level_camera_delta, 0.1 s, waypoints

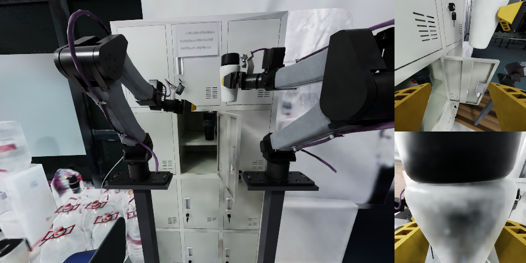R 149 -81 624, -68 -11 73, 73 -4 68, 83. L -30 32 647, 95 13 27, 28 -5 -96, 92. Camera 274, -1 23 97, 100 3 0

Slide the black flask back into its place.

R547510514494526502490 L493536527503473507501
